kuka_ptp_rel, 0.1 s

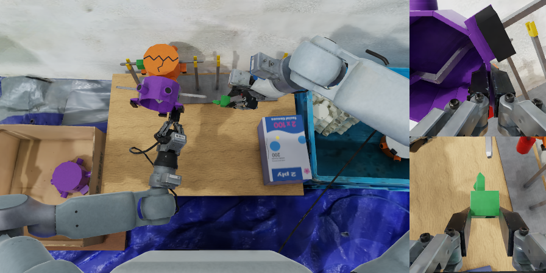R joints 30 38 -69 104 52 -41 -42, 468 -57 435, 11 51 -85, 99 -14 4, 29. L joints 30 -42 65 -113 -21 3 -75, 473 96 400, 99 -14 5, -10 -88 -46, 4. Camera 143 1 1184, 28 1 -96, 0 -100 -2

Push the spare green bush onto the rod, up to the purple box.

R: PTP_REL {A1 0.01, A2 0.02, A3 -0.02, A4 -0.05, A5 0.02, A6 0.02, A7 -0.02}
R: GRIP(0.0)
L: GRIP(0.0)
